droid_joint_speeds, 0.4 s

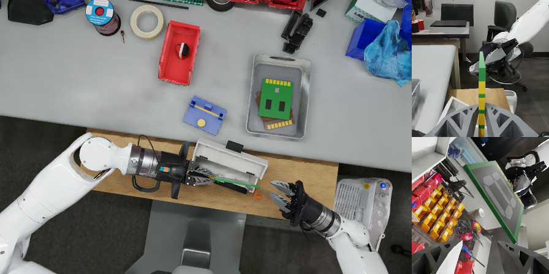R joints -3 0 -39 -103 -68 12 -69, 353 -176 144, 39 89 22, -74 17 65, 27. L joints -10 -23 15 -105 -79 2 -55, 361 -5 192, -5 -95 -29, -100 5 0, 4. Camera 419 25 1004, 6 1 -100, 15 -99 0

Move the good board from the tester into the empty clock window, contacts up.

[-0.14, 0.73, 0.13, -0.56, 0.39, -1.05, 0.84, 0.64, -0.73, -0.95, -0.03, 0.16, 0.30, 1.39, -0.08, 1.00]
